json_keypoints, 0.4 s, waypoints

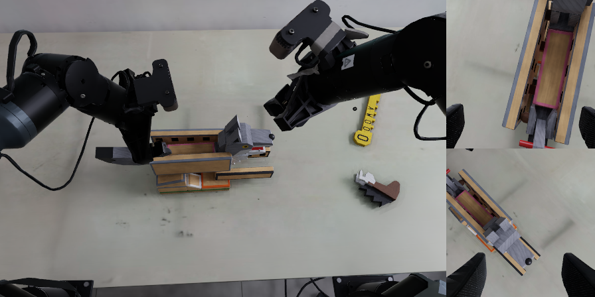R 285 -109 325, 37 41 -83, 74 -68 -1, 60. L 302 102 201, 22 -35 -91, -96 -24 -14, 98. Camera 4 0 717, 44 -3 -90, -2 -100 2
{"right": {"points": [240.9, -158.8, 424.8, 255.6, -82.3, 325.1, 314.8, -136.7, 324.4]}, "left": {"points": [274.8, 144.3, 310.0, 245.1, 87.3, 192.8, 358.0, 116.2, 209.2]}}

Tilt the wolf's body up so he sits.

{"right": {"points": [316.4, -210.8, 367.2, 340.6, -147.2, 260.2, 375.0, -221.5, 255.3]}, "left": {"points": [286.7, 101.9, 276.1, 230.1, 61.8, 161.5, 349.0, 67.6, 162.6]}}
